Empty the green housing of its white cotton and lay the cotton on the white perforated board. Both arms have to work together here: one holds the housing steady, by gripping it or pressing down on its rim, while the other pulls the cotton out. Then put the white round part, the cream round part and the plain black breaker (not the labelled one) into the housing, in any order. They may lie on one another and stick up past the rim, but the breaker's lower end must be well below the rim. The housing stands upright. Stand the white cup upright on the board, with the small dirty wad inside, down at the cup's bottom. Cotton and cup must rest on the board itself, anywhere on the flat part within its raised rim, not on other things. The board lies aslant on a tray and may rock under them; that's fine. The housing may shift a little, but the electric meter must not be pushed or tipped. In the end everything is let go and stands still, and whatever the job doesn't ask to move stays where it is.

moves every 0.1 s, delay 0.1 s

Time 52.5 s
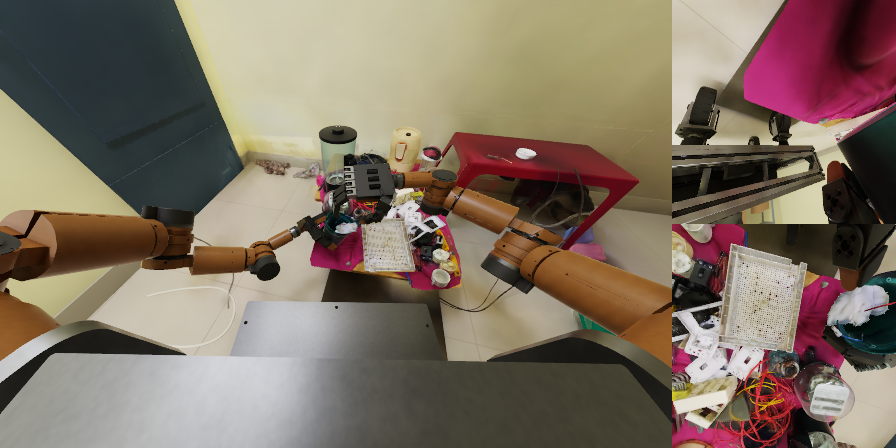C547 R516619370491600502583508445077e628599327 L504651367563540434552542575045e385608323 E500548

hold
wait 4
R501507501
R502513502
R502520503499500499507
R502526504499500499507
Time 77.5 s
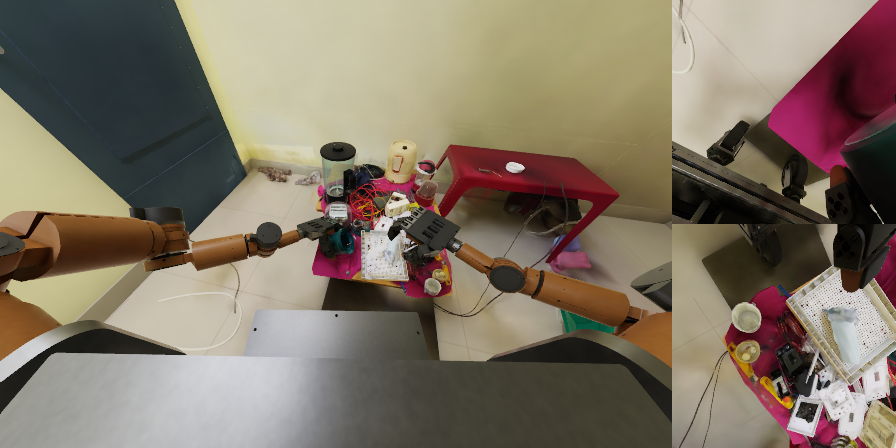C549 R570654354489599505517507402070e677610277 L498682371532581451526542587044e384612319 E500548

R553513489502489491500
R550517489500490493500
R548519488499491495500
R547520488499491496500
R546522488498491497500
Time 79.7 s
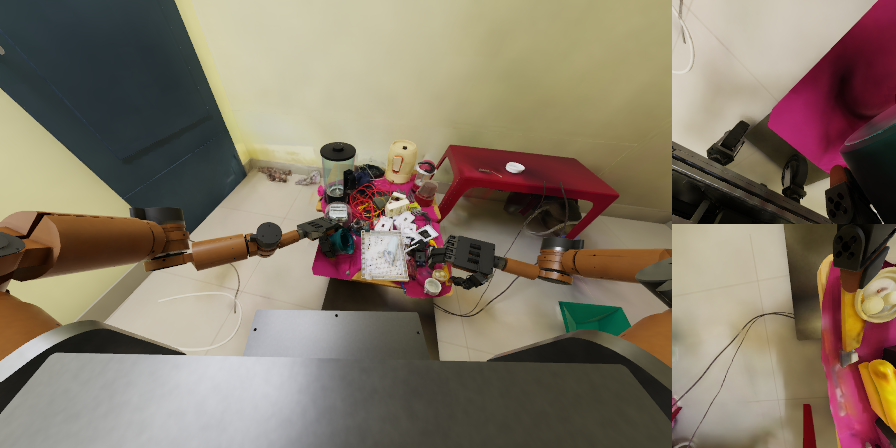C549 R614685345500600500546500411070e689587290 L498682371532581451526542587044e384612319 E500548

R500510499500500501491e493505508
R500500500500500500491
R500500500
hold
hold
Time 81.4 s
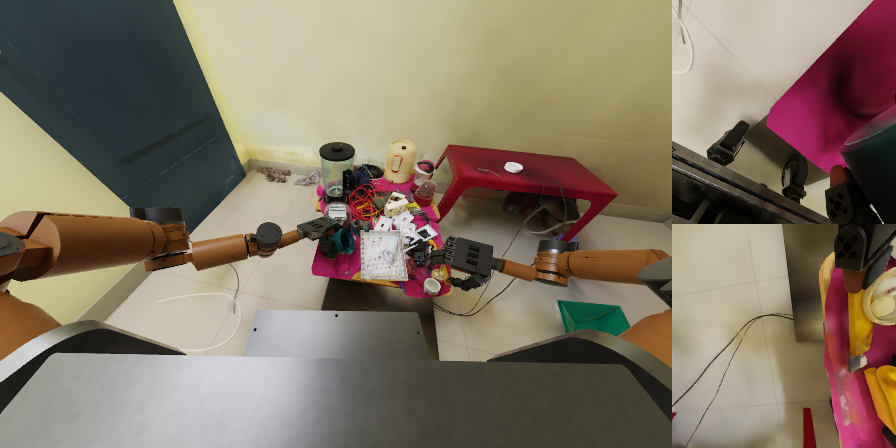C549 R614685344498600500546500411074e688589291 L498681371532581451526542587044e384612319 E500548

R500500500
R500500500500500500500
R499498499
hold
hold
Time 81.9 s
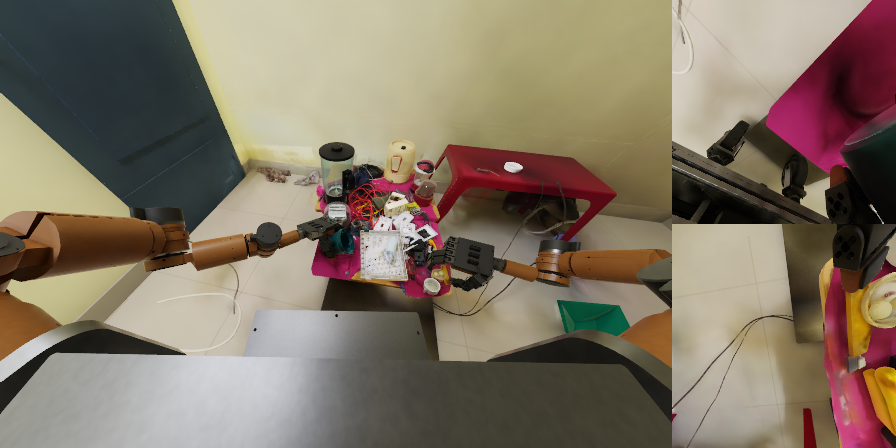C549 R614685344498600499546500411074e688589291 L498681371532581451526542587044e384612319 E500548

R500503500
R501505500500500499500
R501506501501500498500
R501508501
R500508501501500499486
R500500500500500500486 B500500500
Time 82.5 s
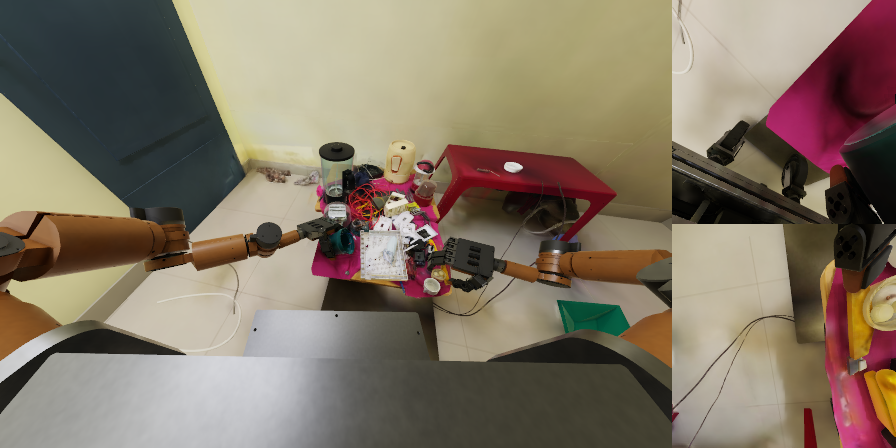C549 R614685343499600499546500411060e689588291 L498681371532581451526542587044e384612319 E500548

R500500500
hold
hold
hold
R500495500500501500510
R500491500500502500510
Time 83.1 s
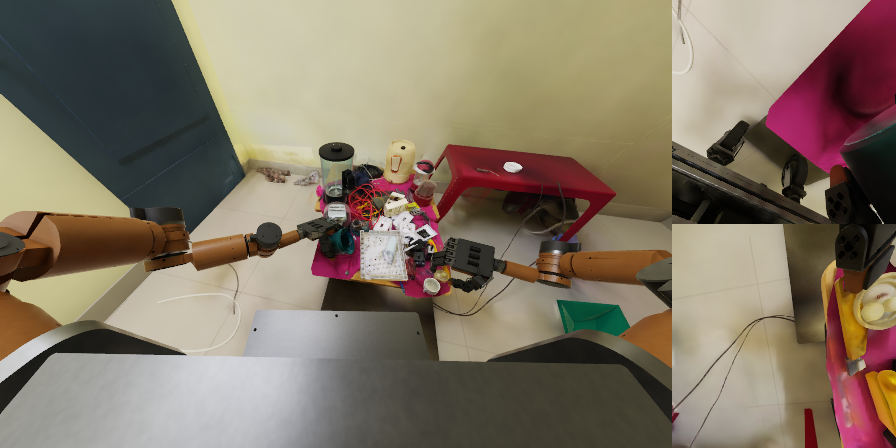C549 R614685343499600499546500411064e689588290 L498681371532581451526542587044e384612319 E500548

R501495499502510497500
R501499498504518494500
R500500494504522494500
R500500493505526494500
R499501492504525495500
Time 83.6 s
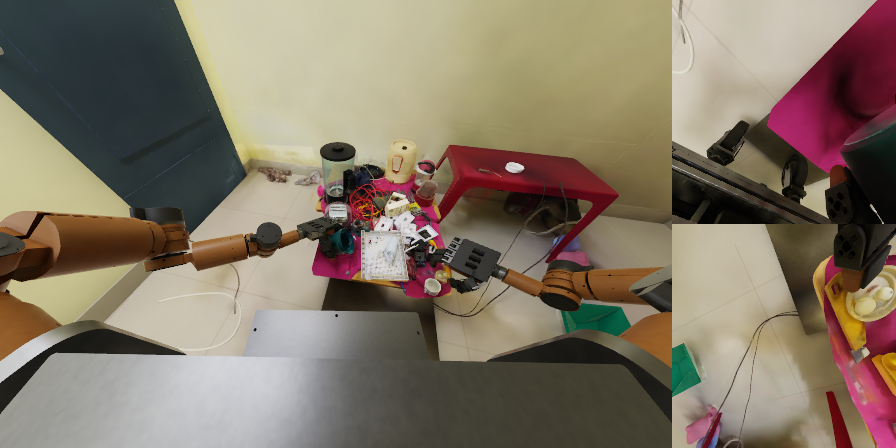C549 R614683344510599508518506402070e693588279 L498681371532581451526542587044e384612319 E500548

R499502492503523496500
R498504494502514498500e489522478
R497507496500505501500e493511496
R499508499
R500507500
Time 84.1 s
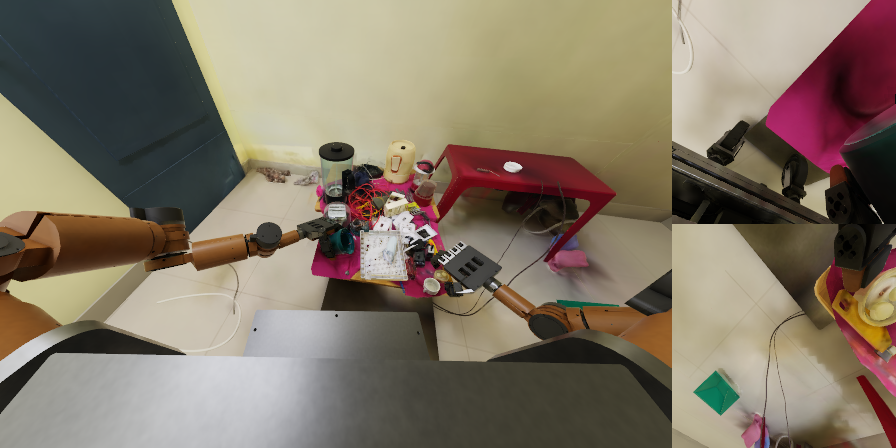C549 R614686342518598509491510401070e689600265 L498681371532581451526542587044e384612319 E500548

R500506500
R500506500
R500504500
R499501500
hold
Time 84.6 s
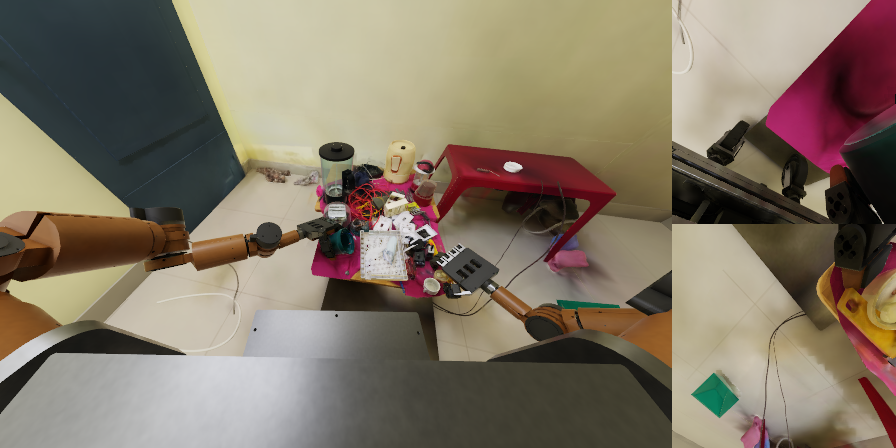C549 R614688342518598509491510401070e688601265 L498681371532581451526542587044e384612319 E500548

hold
hold
R500499501500501500485
R501499501500501500485
R501500501500500500482
R500500501500500499482
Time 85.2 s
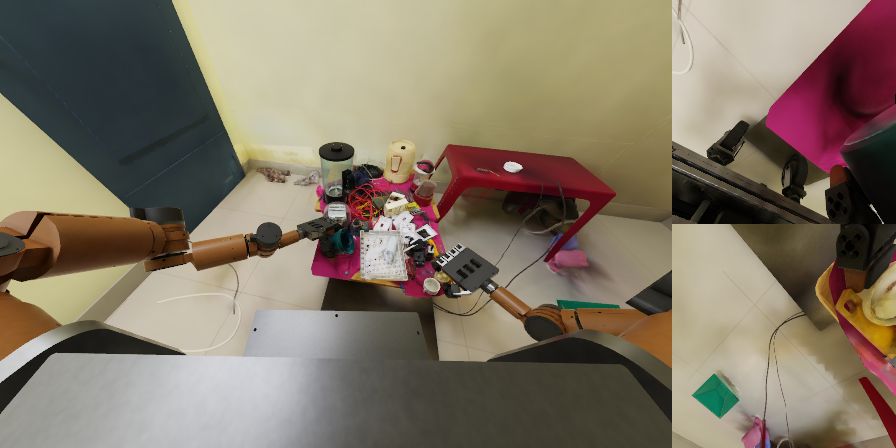C549 R614688342518598509490510401041e688602265 L498681371532581451526542587044e384612319 E500548

R500499501
hold
R498499502500498501500
R496498504500496503500
R495498507500494503500
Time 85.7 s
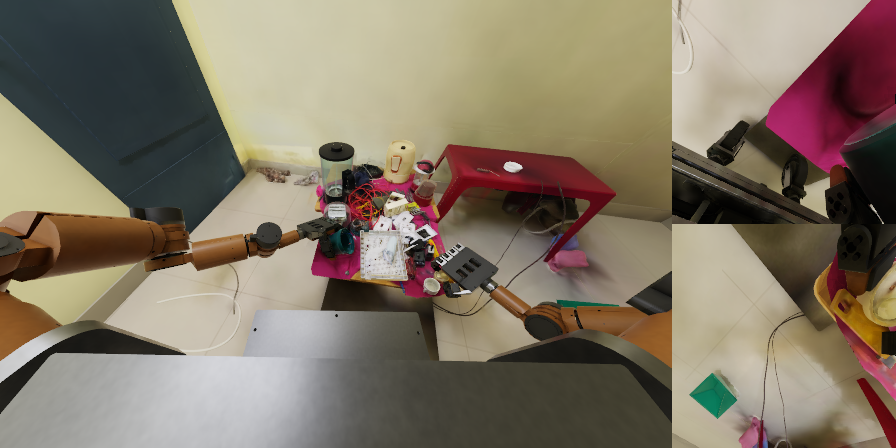C549 R613688343515598509493510401037e688601267 L498681371532581451526542587044e384612319 E500548

R494498508500493502500
R494497507501494502500
R495497506501495502500
R498498503
hold
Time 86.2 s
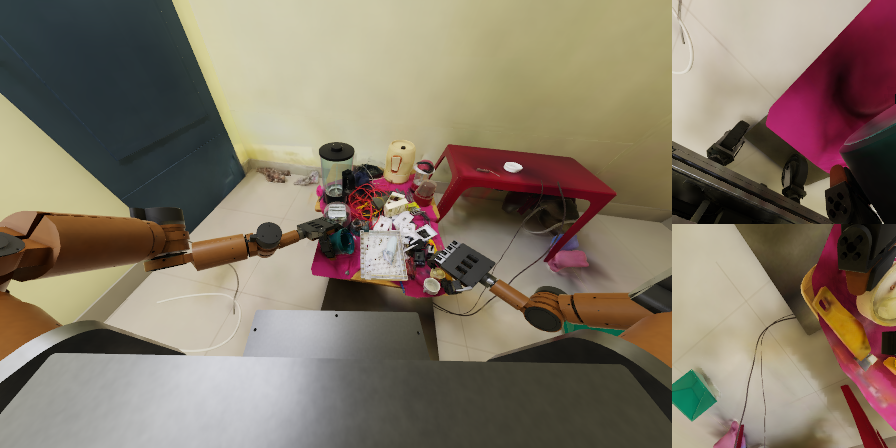C549 R610687345510599510502510401037e689599273 L498681371532581451526542587044e384612319 E500548

hold
hold
R500495501
R500491501
R499483500
R497476500500498500500
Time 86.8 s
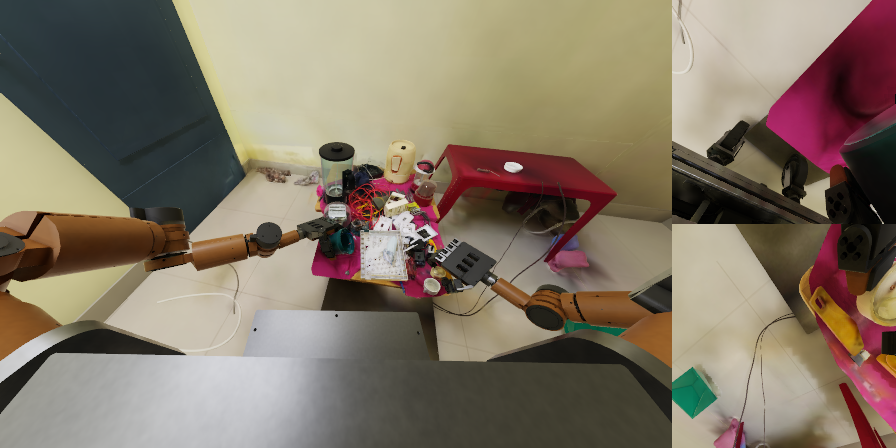C549 R610683346511599511503510401037e691595273 L498681371532581451526542587044e384612319 E500548

R496472501500496500500
R496469502500496500500
R497477502500497500500
R498485501
R499493500
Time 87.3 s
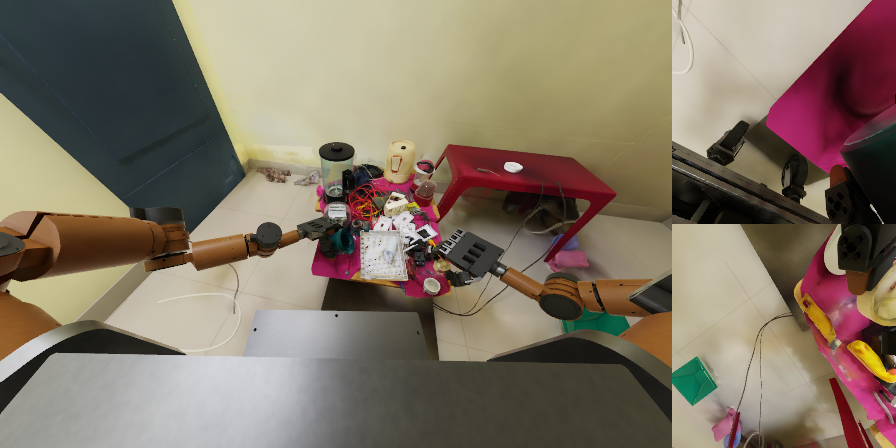C549 R608670346510599511509510401037e695587275 L498681371532581451526542587044e384612319 E500548

hold
hold
hold
R494496502
R487494503
R474488506501501502496
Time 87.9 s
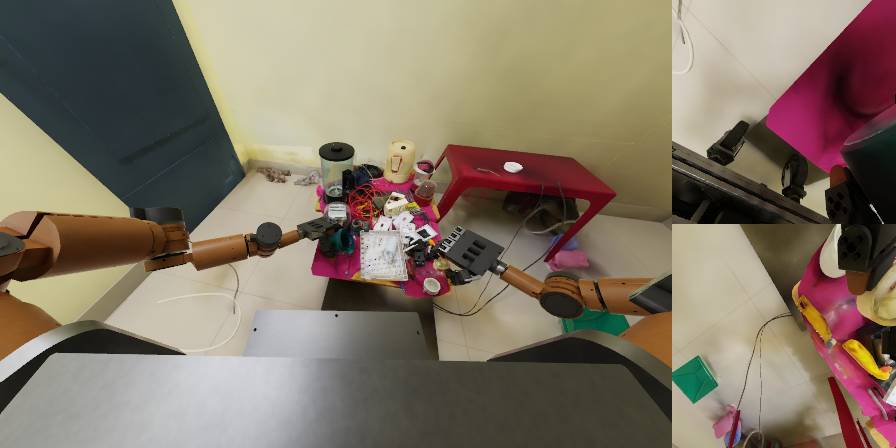C549 R606669347510599511509510401037e694588275 L498681371532581451526542587044e384612319 E500548

R462482509501501503500
R455479510501502503500
R452477511501502504500
R450481510500503506500
R449483511500504507500
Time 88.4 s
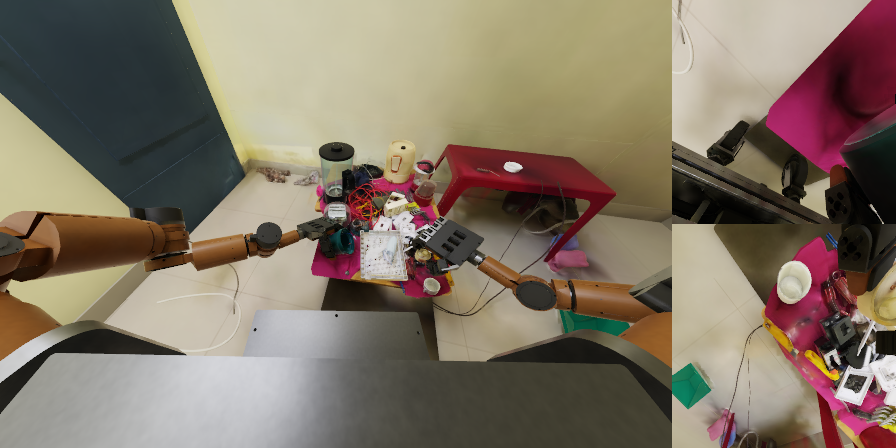C549 R585660352507599513505513401033e685603274 L498681371532581451526542587044e384612319 E500548

R448487510499503509500
R448491510498504511500e459532510
R449495511498505512500
R450499510498505513500
R451501510497505514500
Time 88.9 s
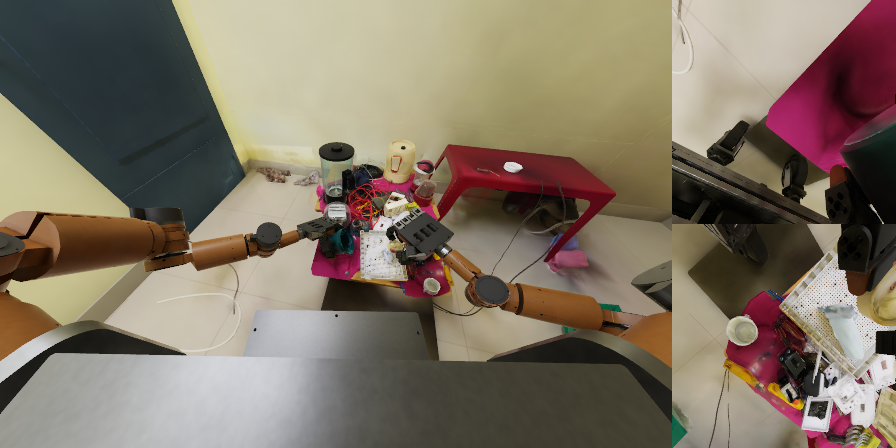C549 R557655359489599511494510401033e663623277 L498681371532581451526542587044e384612319 E500548

R451502510497505514500
R452503511498506514500
R451503510498506514500
R456506509498504511500
R461508508498503508500
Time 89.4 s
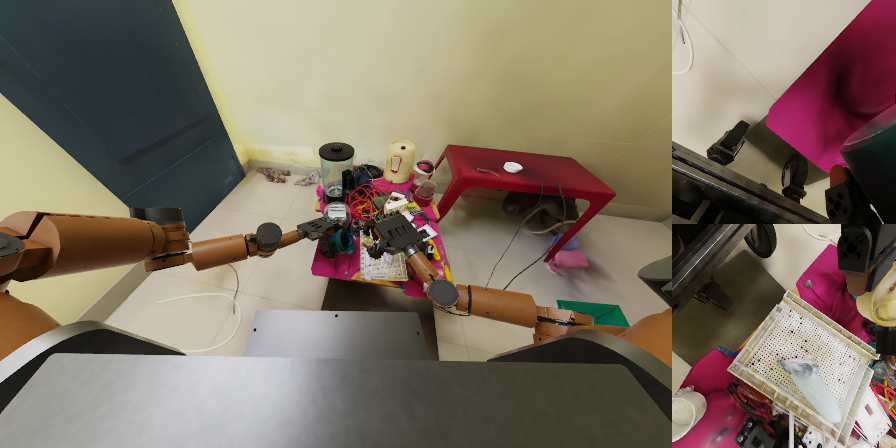C548 R529658365462592508481501402033e636631282 L498681371532581451526542587044e384612319 E500548

R470511506500502504500
R477513504
R484511503
R488508502e487496510
R492505502e492496510
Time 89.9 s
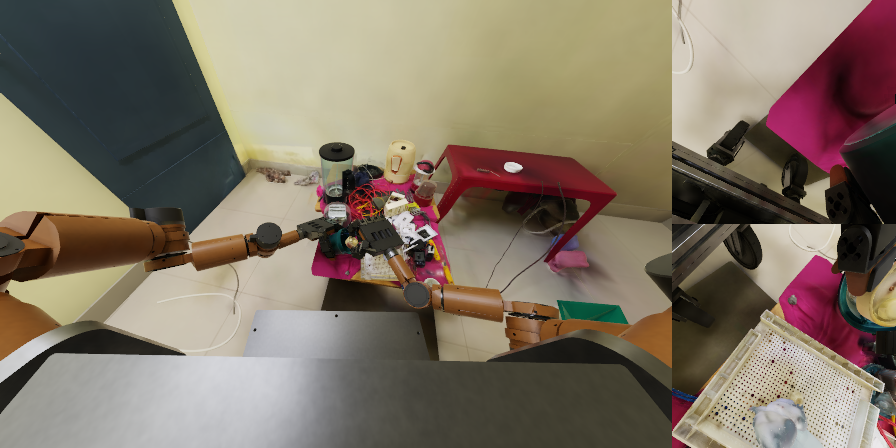C548 R518664368458590509479500402033e623631286 L498681371532581451526542587044e384612319 E500548

R494503502
R497501501500500500529
R499499500500500500529
R500499499500500500507
hold
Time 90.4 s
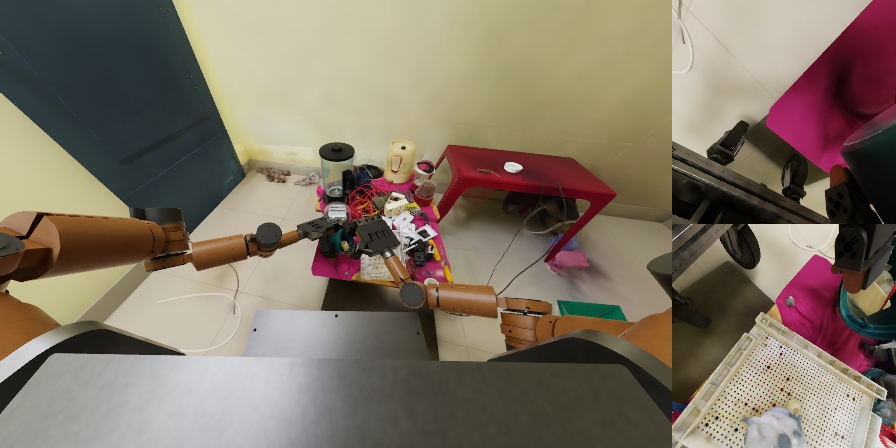C548 R516665368459591509479500402061e621630288 L498681371532581451526542587044e384612319 E500548

hold
hold
hold
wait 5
R505496499
R511492498
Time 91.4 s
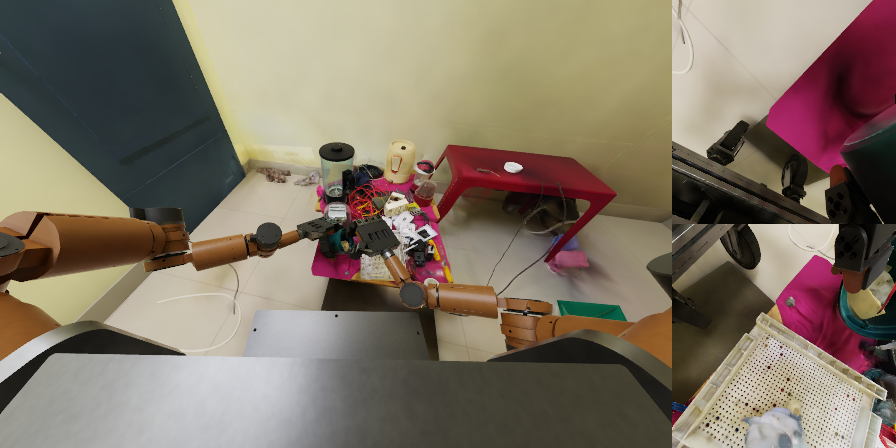C548 R516665368459591509479500402061e622630288 L498681371532581451526542587044e384612319 E500548

R522486496500499499500
R530481495500498498500
R541485492502491491500
R549490489505485484500
R555492490507482482500
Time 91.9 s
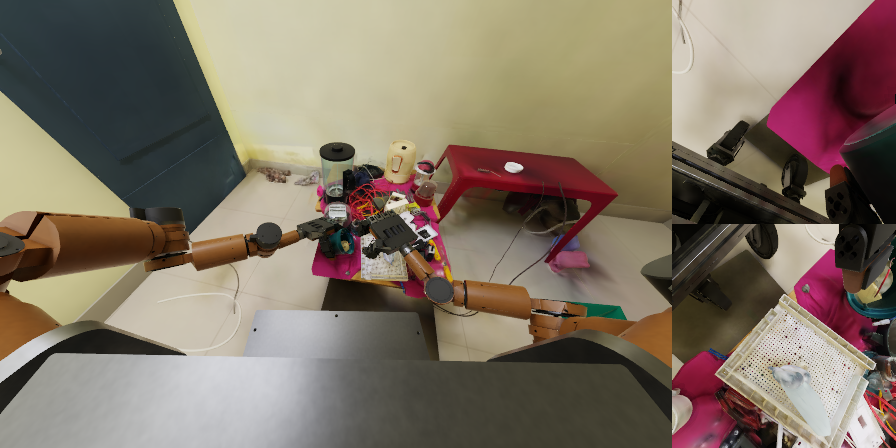C548 R532657364468594508490505401060e643627288 L498681371532581451526542587044e384612318 E500548

R557494489507480480500e574454521
R559497490508480479500 L504499500499499497500
R558498492508479480500 L507499500498498493500
R559504496508479483500 L511500498497497488500
R560512500509479485500 L510509500495495491500
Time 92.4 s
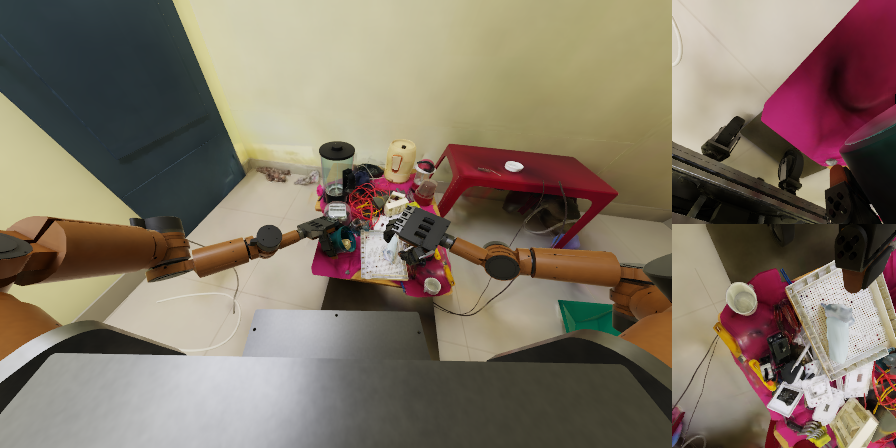C549 R562654357498599513533513406060e678600297 L501679371540577450527542586044e386616314 E500548

R537509504507488490500 L507508500498498492500
R510502507503498497500e501489503 L506495500501502493500e515473520
R523511501502489497500e500476507 L511491499503502489500e540469510
R547519501504480494500 L516492499501500484500e556489493
R549521507505482494500 L512495497499497481500e551513480
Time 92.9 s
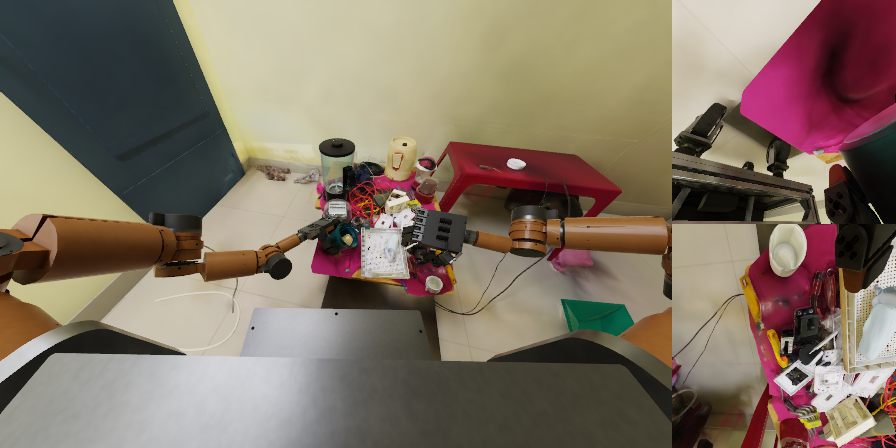C548 R579657358506597521558514420060e684578306 L502676374557564448531542585044e392615316 E500548

R524513506503491497500 L504504499500499489500
R521513504503492497500 L500505501499497490500e508529489
R516511502502493499500 L499505503499497490500e502531491
R510507504501496499500 L496510503499499493500
R511507502501495499500 L496508502499499493500
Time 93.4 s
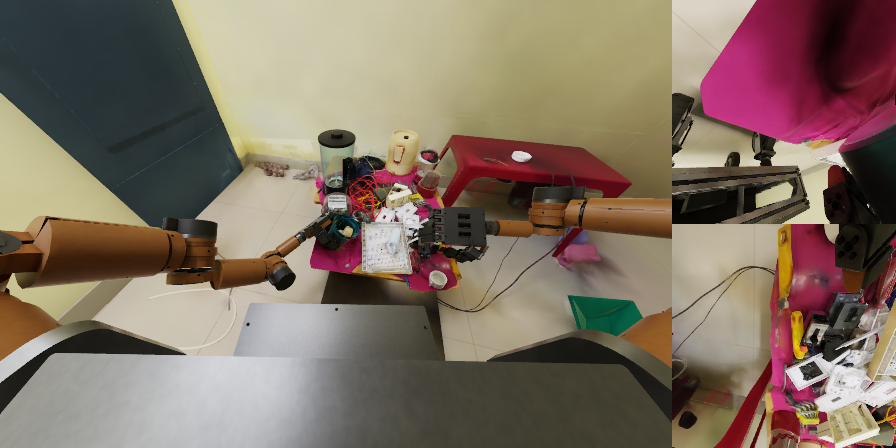C549 R596652358506596527574513434060e691567305 L508664371573548451535536587044e408613307 E500548

R507505502502498499500 L498510501499499496500
R502503501 L499509500
L500505500
hold
hold
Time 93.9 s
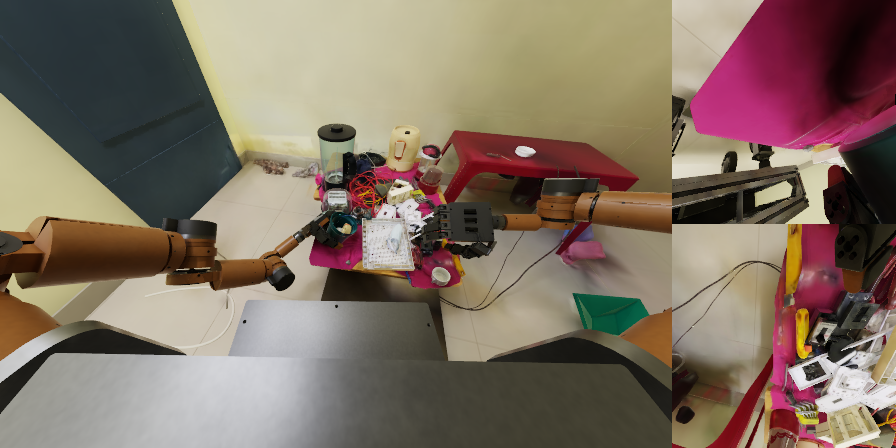C547 R598644359507596528575514435060e691562302 L507658375574544449538535586044e406610312 E500548

hold
hold
R494499500499500500500
R489497500498500501500
R476492501496501502511
R465489501494503502511
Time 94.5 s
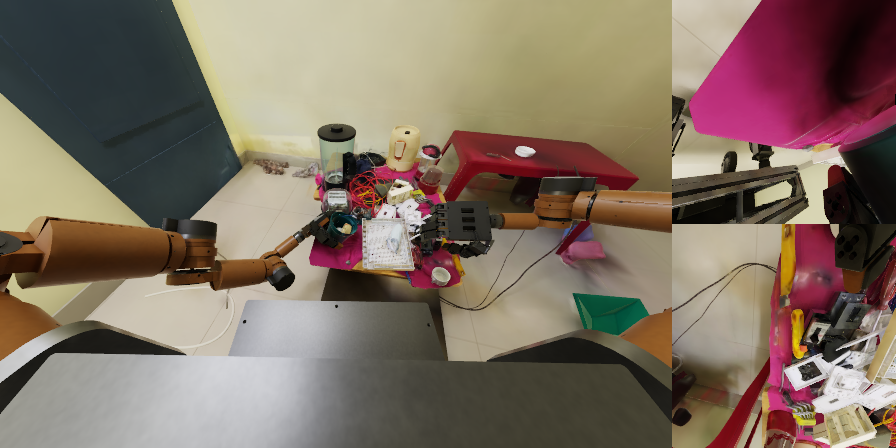C547 R593642359506597524573512433068e689562305 L507658375574544449538535586044e406610312 E500548

R457487501494503503514
R452486501493502504511
R452491501492502503511
R453498502493502502508
R455506501494501502506
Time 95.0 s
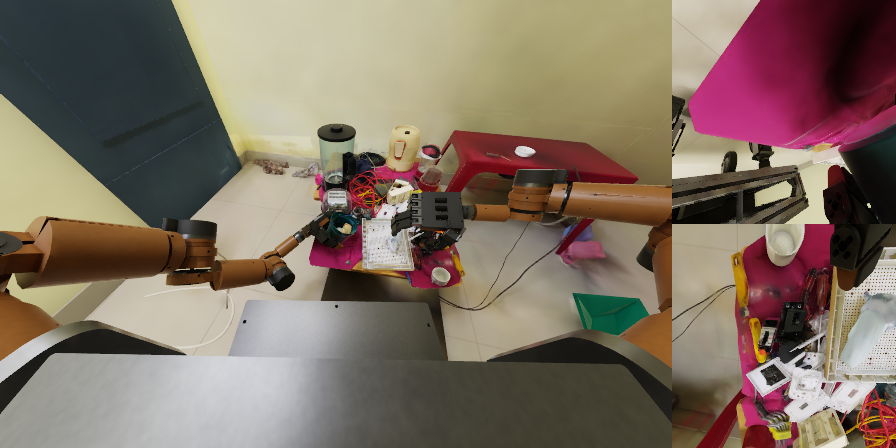C547 R568637361502599510569506428092e680567315 L507658375574544449538535586044e406610312 E500548

R459513501493502501500
R463515502494502501500
R466515502495501501500 Le498505497
R475513501497500500500e477508514 Le498505497
R482510501 Le498505496
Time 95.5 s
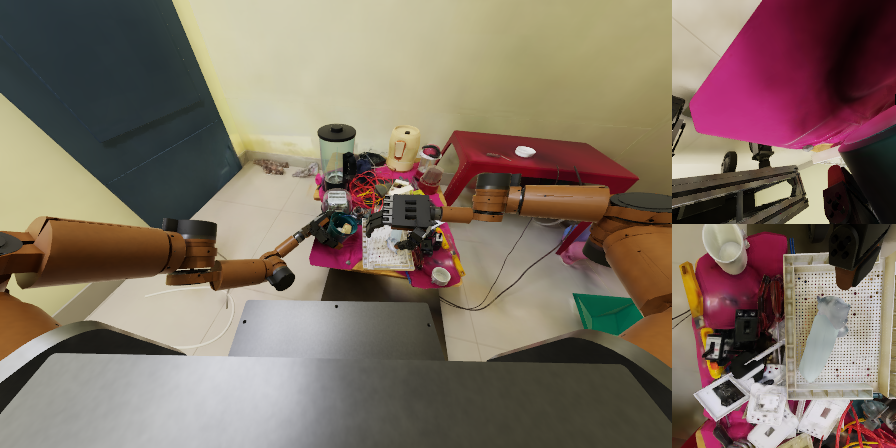C547 R549644363500600500567500426095e666573325 L507658375574544449538535586044e406610312 E500548

R487507502 Le498505496
R490506501 Le498506496
R495504501 Le498506496
R499501500 Le499506496
Le499506496
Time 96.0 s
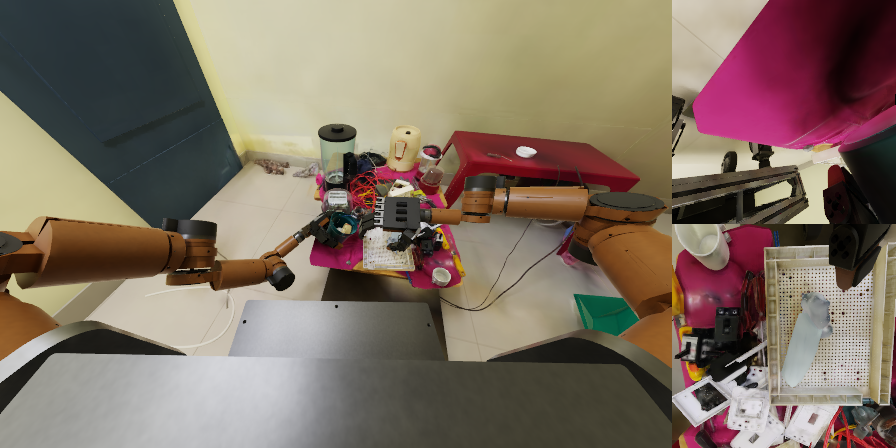C547 R545646364500600500567500426095e661575328 L507658375574544449538535586044e406610312 E500548

Le499506496
Le499506496
R499501503 L500500501501500500514
R498501506 L500501501501500500508
R497500507 L500501500500500500511
R497500507 L500501500500500500512
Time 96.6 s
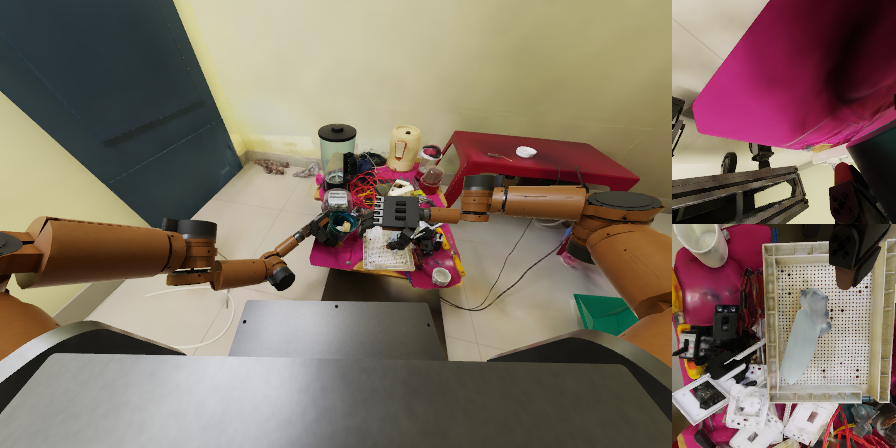C547 R544646365500600500567500426095e661575328 L507658375574544450538534586058e407610312 E500548

R498500504 L500501500500500500514
R499500502 L500500499500500500509
R499501501 L500500499500500500509
L499501499500500500507
L499501498500500500508e492506499
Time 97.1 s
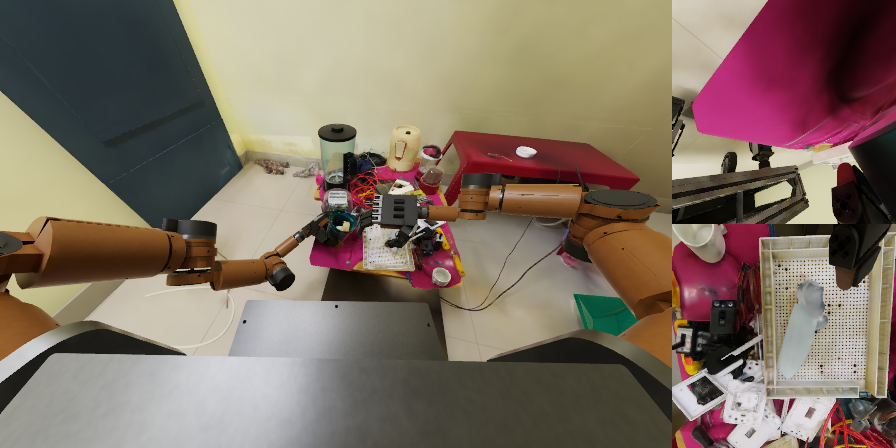C547 R544646367501600500567500426095e659575329 L507658374574544449538534586085e405611312 E500548

R499500500 L500500498500500500506e487508499
L498500499500500500509
R498500500 L498501498500500500507
R497500501 L497500499499500499509
R496500502 L496500500500500500507
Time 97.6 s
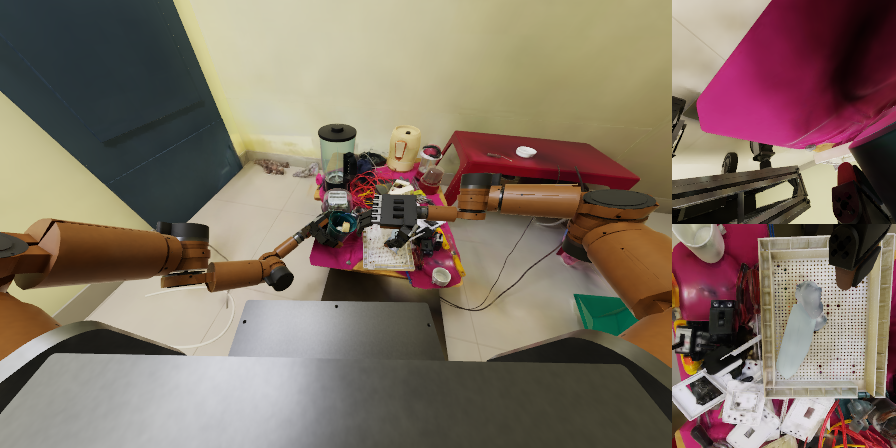C547 R543646367501600500567500426095e658575329 L506658374574544449538534586103e399613312 E500548

R494500502 L494500500500500500507
R493500502 L492499500499500499505
R493500502 L491499501500500500507
R493499502 L490499501500500500505
R494499502 L490499501500500500505
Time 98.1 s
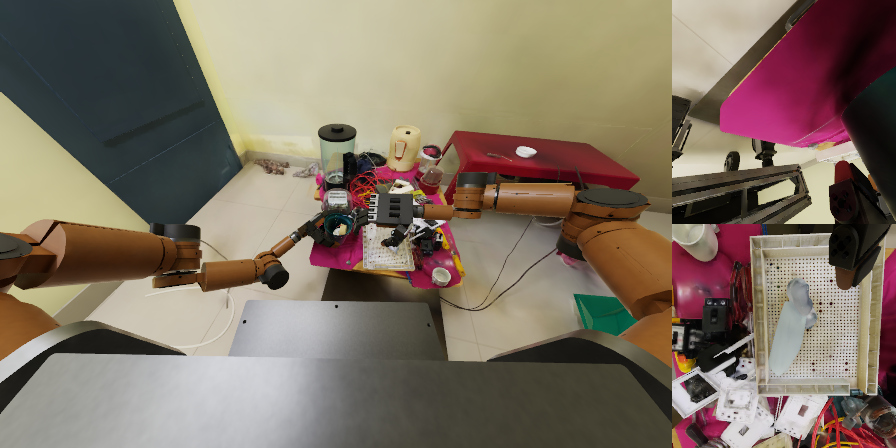C547 R539646368501600500567500426095e656575331 L502657374574544449538534586116e392615313 E500548

R494500502 L491499501
R496500501 L493499501
R497500500 L495500501
L498500501
hold
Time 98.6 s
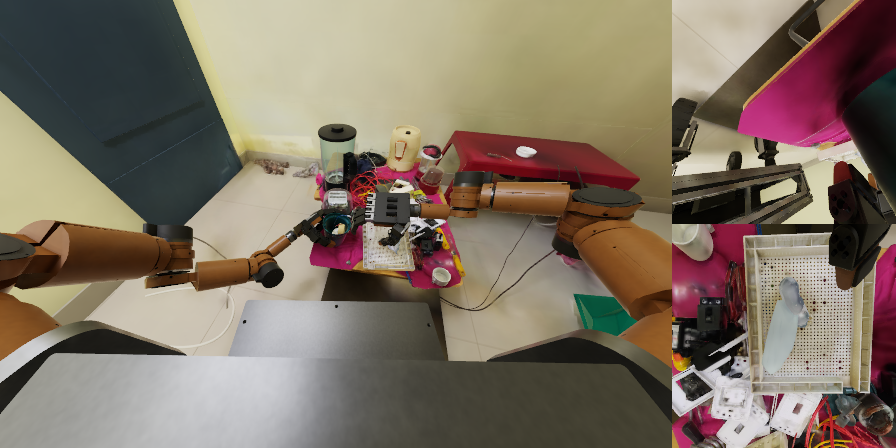C547 R538646369501600500567500426095e655574331 L499657375574544449538534586120e386616313 E500548

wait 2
R505495500 L494500500
R510490498 L488499501
R521485496502501499487 L480499502
R530480493503501498487 L475499502
R541485489510500494491 L467498503
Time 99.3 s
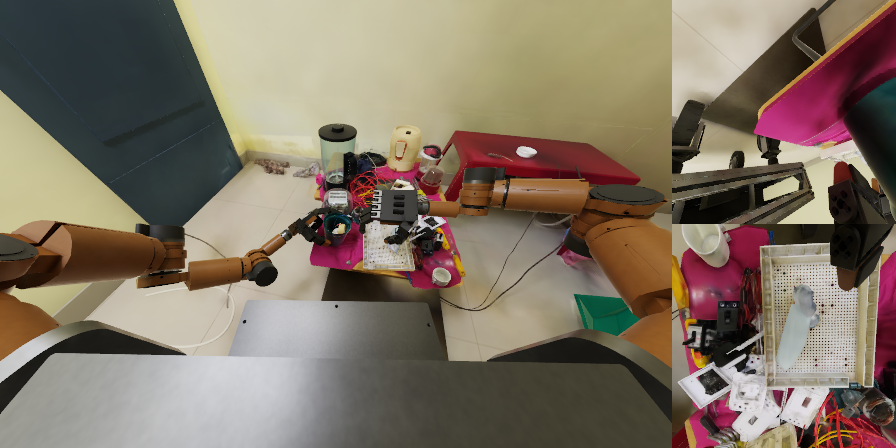C547 R544640367502600501567500426082e661571328 L493656375574544449539534586120e379617314 E500548

R550493486517500490491 L461496504
R550497485517499490493 L460496503
R550499487517498490494 L460497504
R548506493514493491500 L460497502501500501505
R545511500511489491500 L460497500502501502505
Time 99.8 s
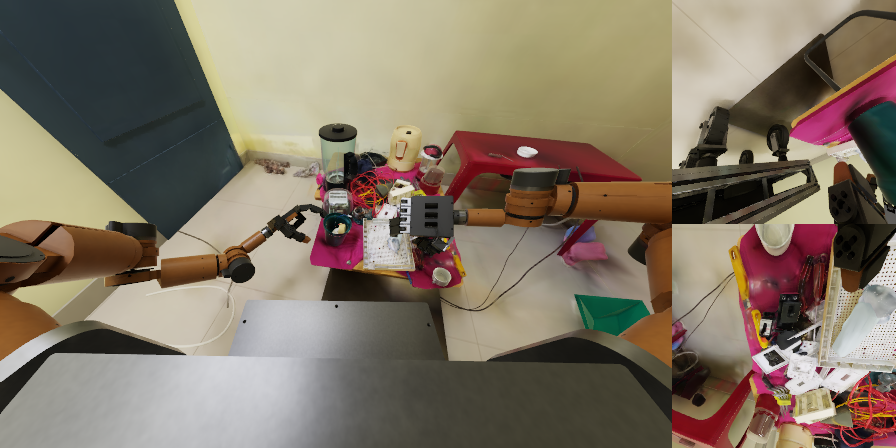C547 R573639359519592535572511432066e681561314 L471653377574544449539534586124e360613315 E500548

R542513507510488494495 L466497487507506508506
R522507505503492495495 L483499487506505507500
R521508506503491494500 L483499485507506508500
R529514510507485497500 L480500470514512515506
R519508507501491495500 L487500481509508510506
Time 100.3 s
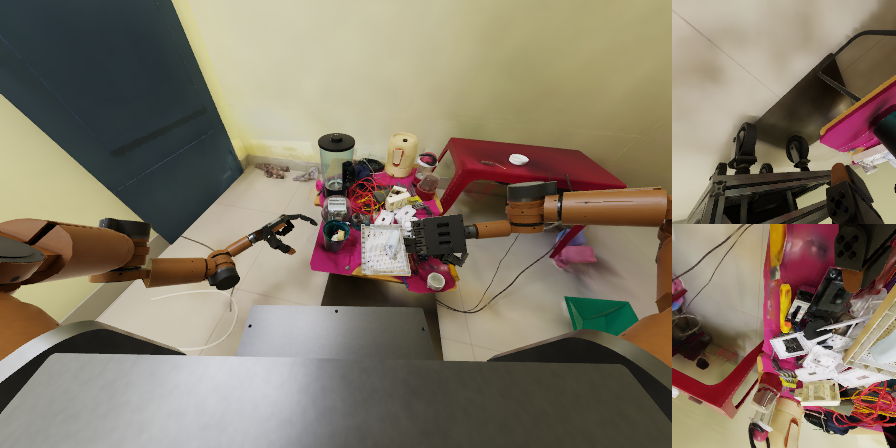C548 R589657360516584552587513452061e681562313 L457665365557565450545526585134e354610311 E500548

R517509507502492495500 L488500479509509510500
R513505505502492496500 L493500482508507508500
R508503502500495496500 L489499478509508509506
R509503504502494497500 L483502464516514517506
R506502501501497499500e494496504 L481501466515513516507e464467506
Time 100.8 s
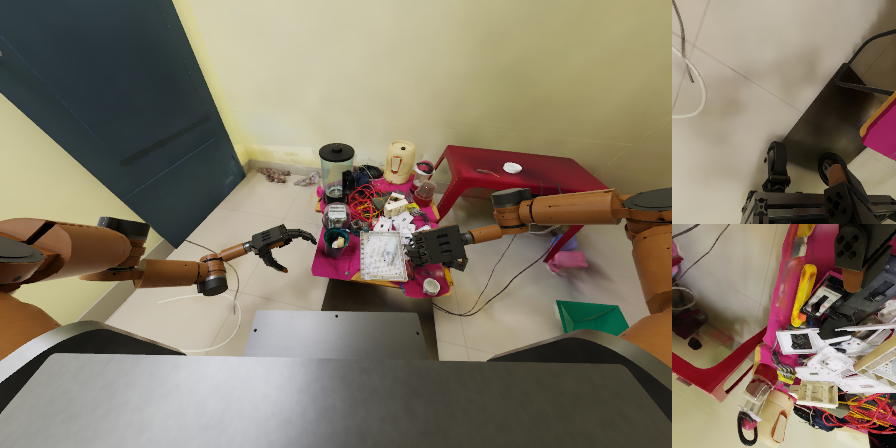C548 R600673365516581556593508463061e678569322 L455679356537582456553520582142e354610314 E500548

L483502470513511514505e471474505
L488501479508508510500
L493499487504505505500
L497500494503502502500
hold
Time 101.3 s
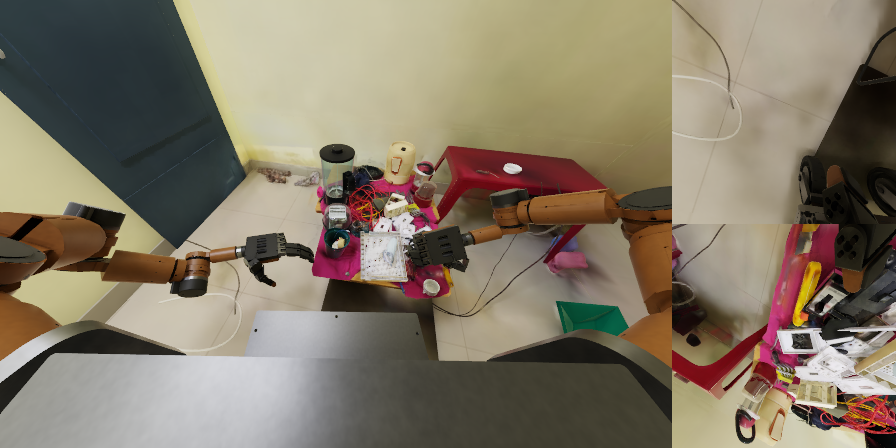C548 R600674365515581557593507464061e677569323 L449681345514594469563516576148e341601316 E500548

hold
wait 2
R500505501
R500510501
R500513499
R500514499500499499500
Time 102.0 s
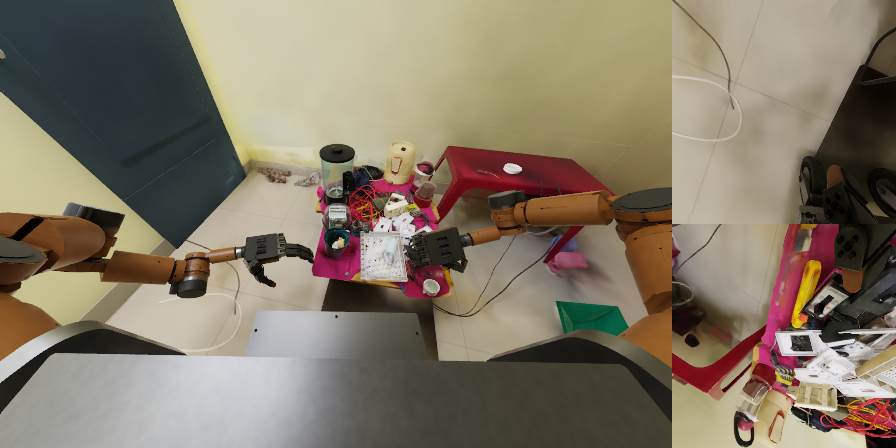C548 R601677366515581557593508464061e675571324 L449681344514594469563516576148e341601316 E500548

R500512499
R500509499
R500508500
R500507500
R499505500500500500485
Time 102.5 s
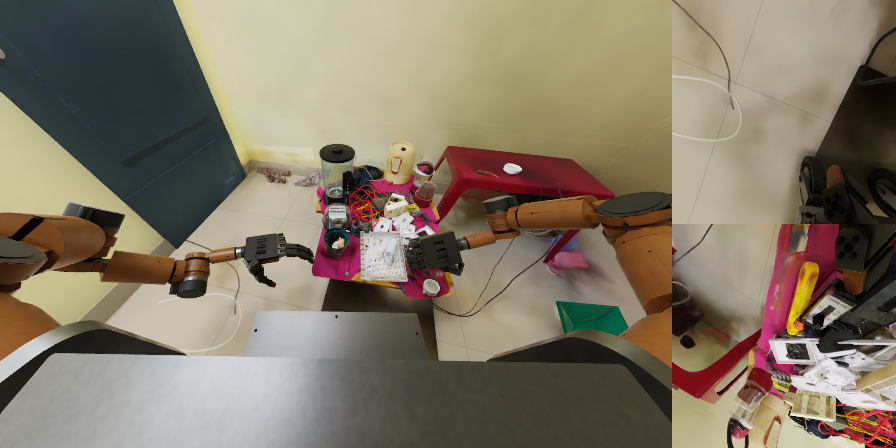C548 R600683366515581557593507465061e672575325 L449681344514594469563516576148e341601316 E500548

R499503500500500500485
R498502500500500500476
R497502500500500500476
hold
Re497497503
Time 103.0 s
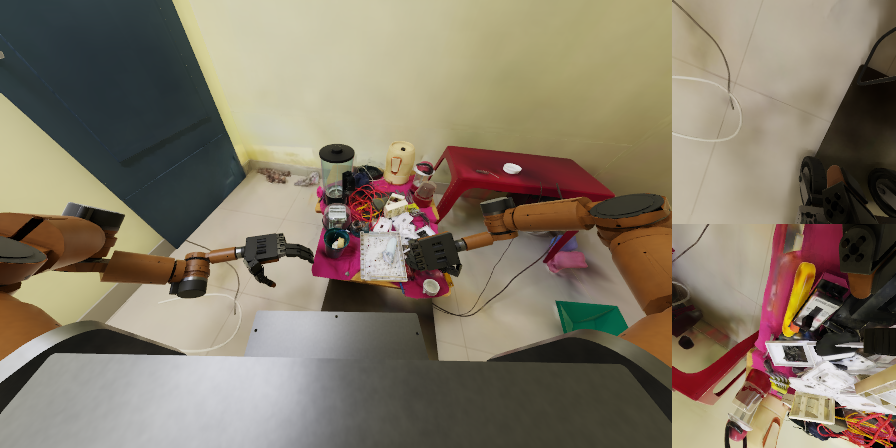C548 R599685366515581557594507465022e671576325 L449681344514594469563516576148e341601316 E500548

R500495500e500493503
R501491500
R501487501
R500484500500501500500
R499478498499504501500
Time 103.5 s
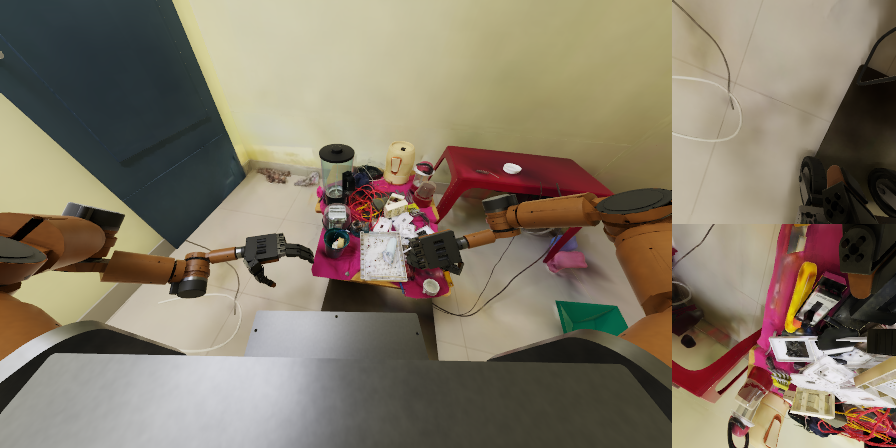C548 R599681366515581557593507465023e673572325 L449681344514594469563516576148e341601315 E500548

R499473497498505501500
R499471497498505501500
R499471497498505501500
R500480497498503500500
R500485498 L501498499
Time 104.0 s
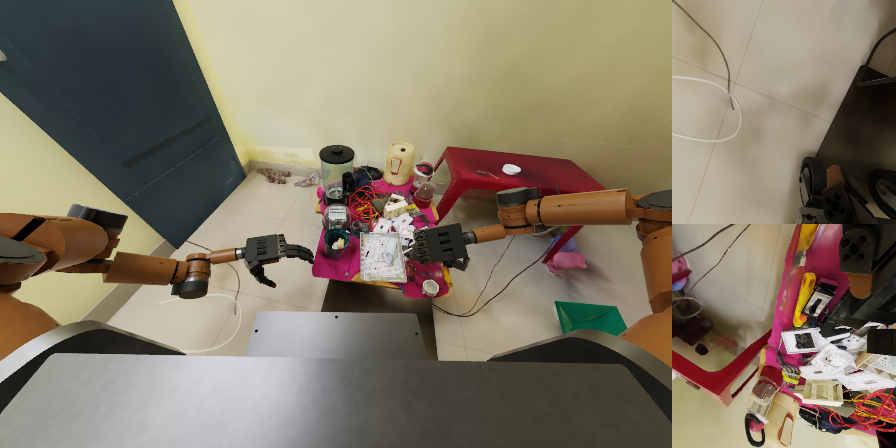C548 R595670362518583552590507457023e677568319 L445683342514594469562516577148e339603312 E500548

R500492499e502493498
R500498500 L500504500
L500504500
L500503500
hold
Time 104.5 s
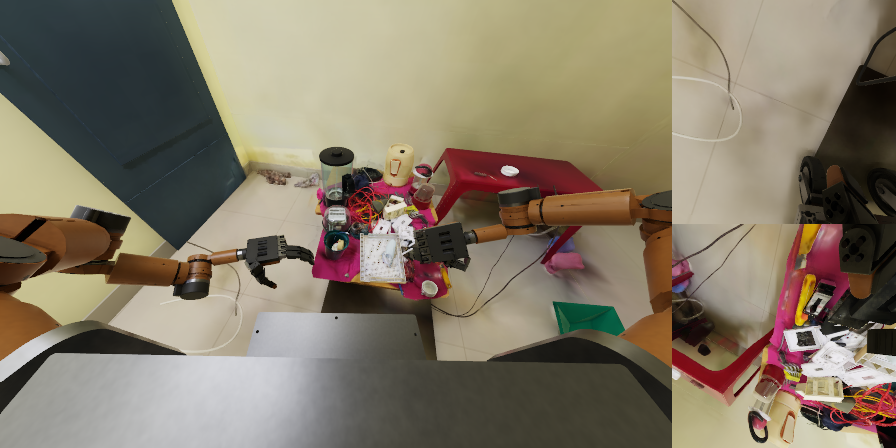C548 R592667359520584551588507454023e673565313 L441683342514594469564516575148e335602315 E500548

hold
hold
hold
R495497500499502501500
R491494500498504503500
R481489501495509506500
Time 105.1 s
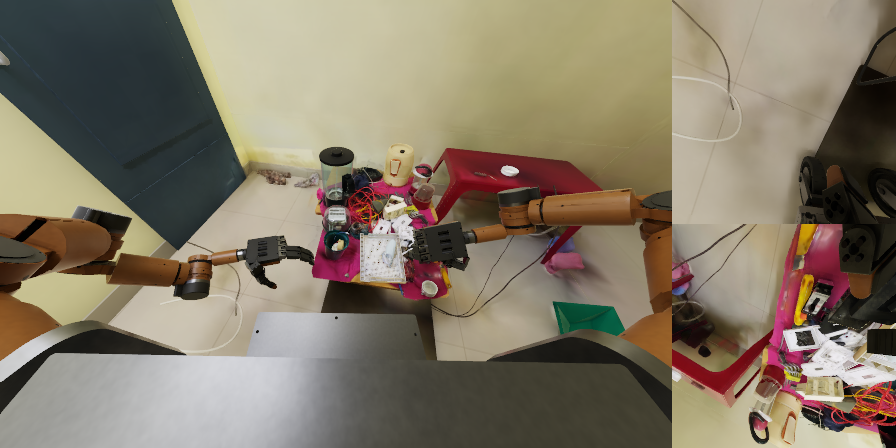C548 R590667359520584550587508452023e673565313 L441683342514594469564516575148e335602315 E500548

R472485501492514508500
R464480501490517510500
R458477501488520512500
R456479501488520514500e500526492
R455481501489518515500e497535490
